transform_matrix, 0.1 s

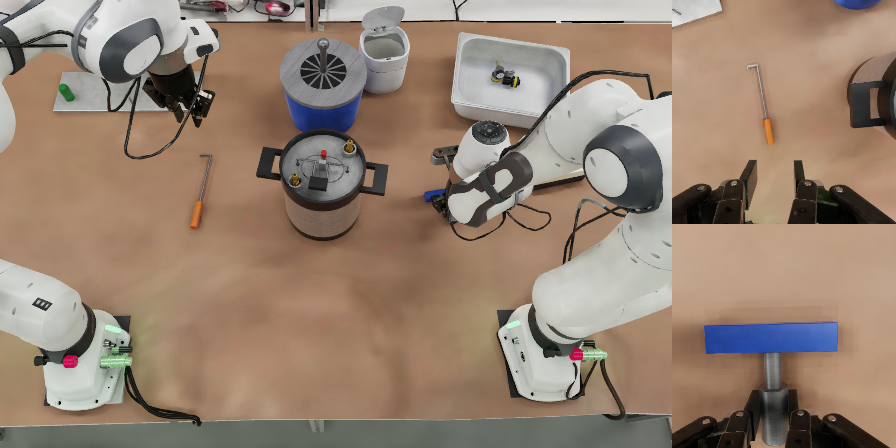R 322 -353 18, 0 0 -100, 20 -98 0, 27. L 366 247 362, 0 0 -100, -27 -96 0, 35. Camera -288 -23 1250, 42 -2 -91, -2 -100 2
right matrix: 0.980 0.197 -0.001 0.322 0.197 -0.980 0.002 -0.353 -0.001 -0.002 -1.000 0.018; gripper: 0.027
left matrix: 0.963 -0.268 -0.004 0.366 -0.268 -0.963 0.002 0.247 -0.005 -0.001 -1.000 0.362; gripper: 0.035

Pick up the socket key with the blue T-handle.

right matrix: 0.981 0.196 0.000 0.322 0.196 -0.981 0.003 -0.353 0.001 -0.003 -1.000 0.018; gripper: 0.000
left matrix: 0.964 -0.267 -0.004 0.366 -0.267 -0.964 0.002 0.247 -0.005 -0.001 -1.000 0.362; gripper: 0.034
